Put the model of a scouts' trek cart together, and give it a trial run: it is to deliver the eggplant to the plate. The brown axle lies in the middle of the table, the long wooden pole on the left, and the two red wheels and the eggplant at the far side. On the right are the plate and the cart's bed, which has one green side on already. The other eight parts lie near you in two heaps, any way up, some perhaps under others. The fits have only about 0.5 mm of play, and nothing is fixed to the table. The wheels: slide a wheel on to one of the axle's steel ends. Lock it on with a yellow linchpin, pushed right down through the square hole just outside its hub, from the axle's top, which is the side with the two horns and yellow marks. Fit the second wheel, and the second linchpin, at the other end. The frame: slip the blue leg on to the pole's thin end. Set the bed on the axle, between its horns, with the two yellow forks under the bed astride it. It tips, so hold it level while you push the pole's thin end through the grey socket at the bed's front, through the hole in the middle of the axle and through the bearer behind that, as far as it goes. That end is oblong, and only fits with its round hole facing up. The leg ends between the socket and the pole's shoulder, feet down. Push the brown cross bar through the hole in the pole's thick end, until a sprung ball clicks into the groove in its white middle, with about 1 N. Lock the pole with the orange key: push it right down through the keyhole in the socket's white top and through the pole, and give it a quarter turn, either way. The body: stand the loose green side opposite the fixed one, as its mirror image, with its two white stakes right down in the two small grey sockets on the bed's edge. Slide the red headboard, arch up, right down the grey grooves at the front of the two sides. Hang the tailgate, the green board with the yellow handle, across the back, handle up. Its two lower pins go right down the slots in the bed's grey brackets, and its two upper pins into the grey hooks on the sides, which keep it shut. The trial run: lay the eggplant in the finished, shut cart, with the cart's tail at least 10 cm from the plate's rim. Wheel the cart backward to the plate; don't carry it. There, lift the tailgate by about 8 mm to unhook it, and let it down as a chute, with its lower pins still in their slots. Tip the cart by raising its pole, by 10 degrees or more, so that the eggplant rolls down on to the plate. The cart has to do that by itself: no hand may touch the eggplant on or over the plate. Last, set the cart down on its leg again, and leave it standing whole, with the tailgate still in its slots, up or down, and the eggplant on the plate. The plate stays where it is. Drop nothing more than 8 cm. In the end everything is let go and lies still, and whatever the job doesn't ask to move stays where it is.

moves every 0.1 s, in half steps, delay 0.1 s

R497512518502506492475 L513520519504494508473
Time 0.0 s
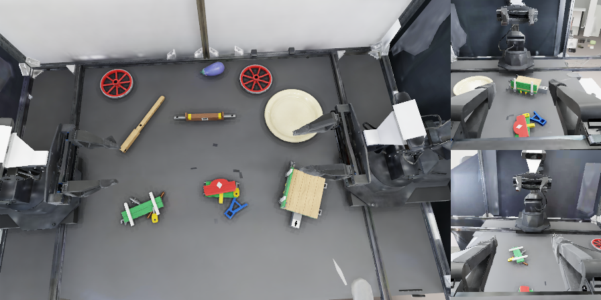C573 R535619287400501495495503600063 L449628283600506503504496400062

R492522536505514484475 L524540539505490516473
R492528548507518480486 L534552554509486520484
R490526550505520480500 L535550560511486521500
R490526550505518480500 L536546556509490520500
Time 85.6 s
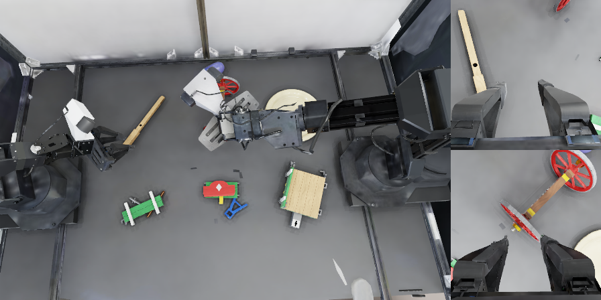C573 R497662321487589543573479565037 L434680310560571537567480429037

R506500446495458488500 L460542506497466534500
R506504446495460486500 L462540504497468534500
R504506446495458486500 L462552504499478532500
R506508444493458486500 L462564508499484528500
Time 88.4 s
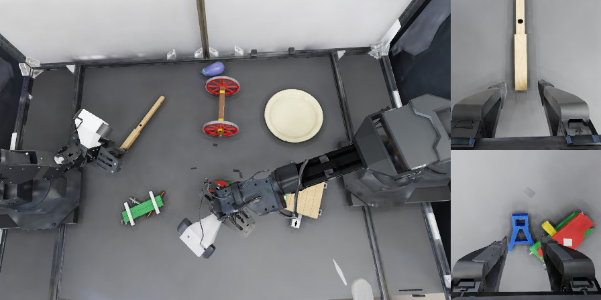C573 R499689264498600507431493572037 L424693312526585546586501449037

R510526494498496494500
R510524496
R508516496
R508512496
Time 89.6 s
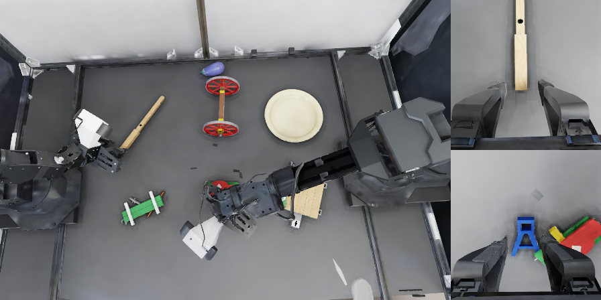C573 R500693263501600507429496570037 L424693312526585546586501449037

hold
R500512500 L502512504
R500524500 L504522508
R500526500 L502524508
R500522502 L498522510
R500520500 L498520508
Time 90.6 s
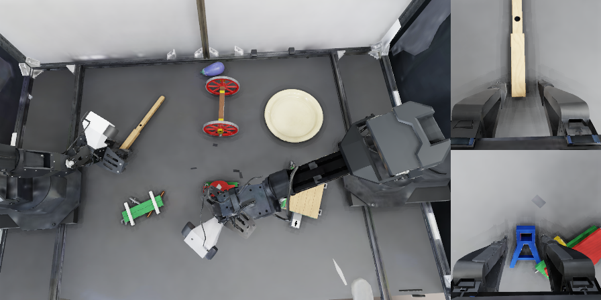C573 R500699263501600507429496570037 L425699313527585546586501449037

R500516502 L498516508
R500512500 L498510506
R500506500 L496506506
L494502504
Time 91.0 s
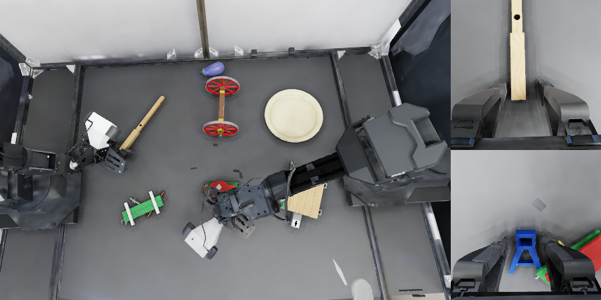C573 R500702263501600507429496570037 L426701314527585546586501448037

L496500504
L496500504
L496500504
L496500504
L496500504
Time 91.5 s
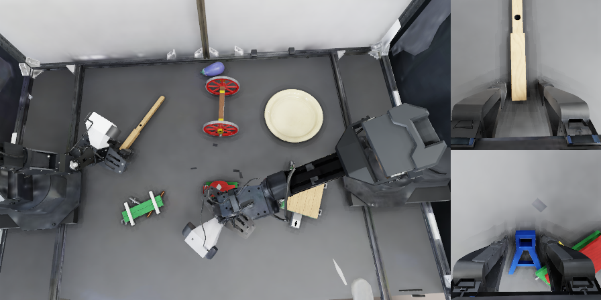C573 R500702263501600507429496570037 L425701314526585546586501448037

L496500502
hold
hold
hold
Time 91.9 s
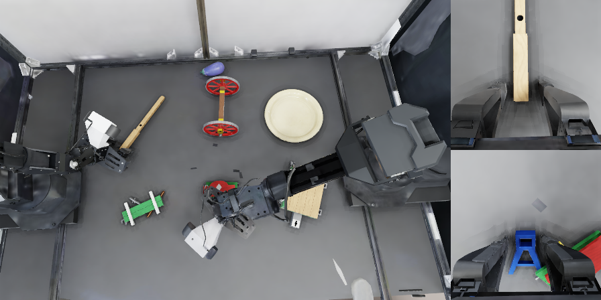C573 R500702263501600507429496570037 L425701314526585546586501449037

R502500500500500500463 L500500498498502498462
R500500500500500500463 L502498500500502498462
R500498500500500500476 L500500500500502500476
R500498500500500500479 L502500500500500500485
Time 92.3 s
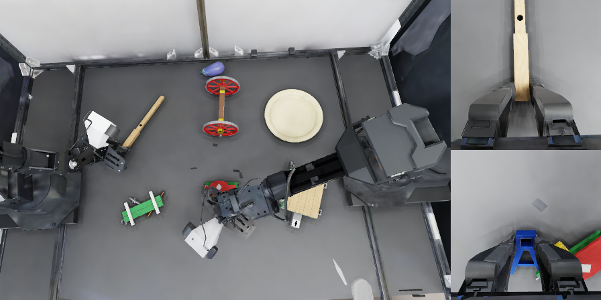C573 R500702263501600507429496570021 L425701314527585546586501449015

R500500500500500500479 L502500500500500500485
R500498500500500500479 L500500500500500500485
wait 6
R488496491500500502490 L506470504500502496490
R477490483 L514442507500504492490
R473490481498500504490 L516438509501500488490
R471488479 L515446523497508482490
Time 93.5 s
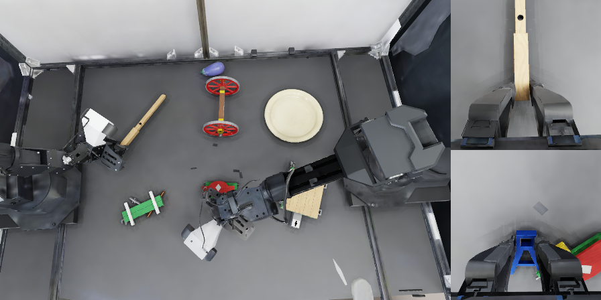C573 R499702261501600507428496570021 L425696314529584546584501445015

R471490479 L512450539497518478490
R473456483500502506490 L518444557501528476490
R474422489498504508490 L523442563507534476490
R483410515499510520490 L525448559509538482490
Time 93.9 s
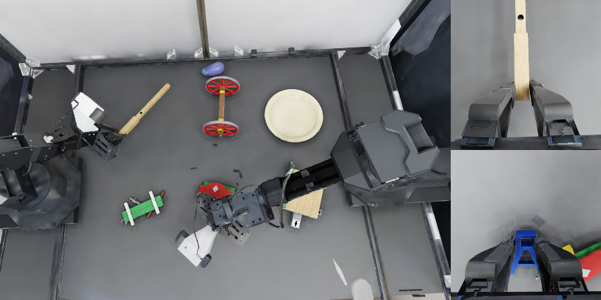C573 R497699258501600507428496569021 L427688321544580541575493435015

R488408540499516534490 L526454555508542490490
R492438536499514526490 L518472535506530496490
R492450546499516528490 L515474533506530498490
R491452558499520534490 L518468535508536498490
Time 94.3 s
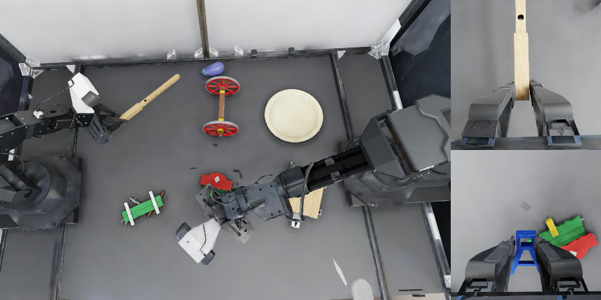C573 R495686261487599506433487573021 L429682329556576534560492420015

R489440570498522542490 L516462545508540498490
R489438574496522544490 L514464545508542498490
R491446576496522544490 L514466539506544498490
R491450576494524544490 L514466539506544498490
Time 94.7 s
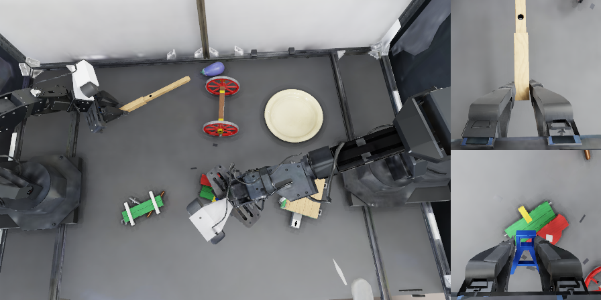C573 R495675273463593508448472581021 L431677336563575521535496406015

R491454578494522544490 L512468537506544500490
R491456578492522544490 L512468535508544500490
R492460582492522544490 L509474530506544500490
R492460582490522544490 L507478526504544500490
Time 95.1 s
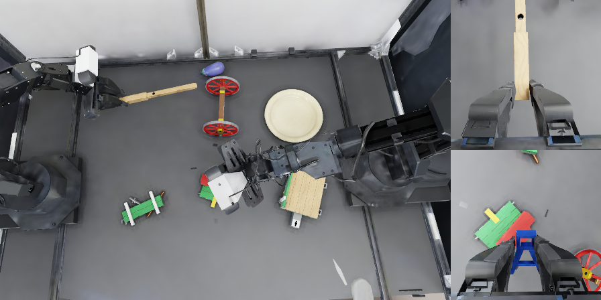C573 R494667285441580510467465588021 L433674341565576505508499400015

R492464584490520542490 L505484518502528500490
R492466586488520542490 L503486514502512498490
R492468588488518542490 L504488510
R494470590486518539490 L504490508
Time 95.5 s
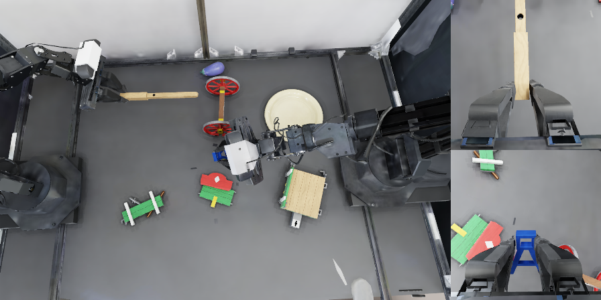C573 R494661297426566512483464592021 L433673342565576497496499400015

R497478562489512528490 L506488510
R497488564487512525490 L504488510
R497494570487510527490 L504492508
R497498562489510522490 L502494506
